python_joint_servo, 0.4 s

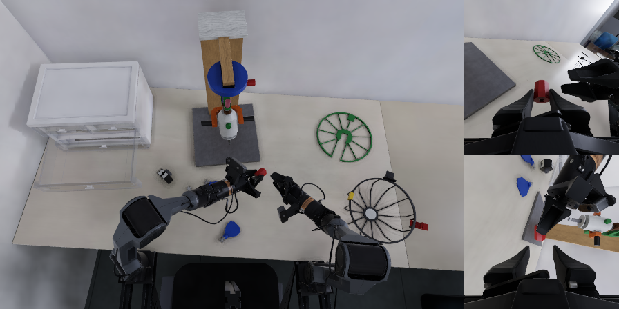R joints -8 88 -16 -55 -55 -72, 293 -156 135, 66 65 -37, 23 28 93, 43. L joints -51 112 -52 17 -29 -35, 312 -92 115, 49 -75 -44, -66 -65 37, 28. Camera -6 -3 1088, 37 0 -93, 6 -100 2
right.servo_j([-0.136, 1.538, -0.280, -0.953, -0.967, -1.264])
right.gripper.move(0.043)
left.servo_j([-0.892, 1.949, -0.905, 0.294, -0.514, -0.606])
left.gripper.move(0.028)

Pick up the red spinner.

right.servo_j([0.004, 1.670, -0.332, -0.759, -0.984, -1.357])
right.gripper.move(0.042)
left.servo_j([-0.892, 1.948, -0.911, 0.288, -0.517, -0.612])
left.gripper.move(0.000)
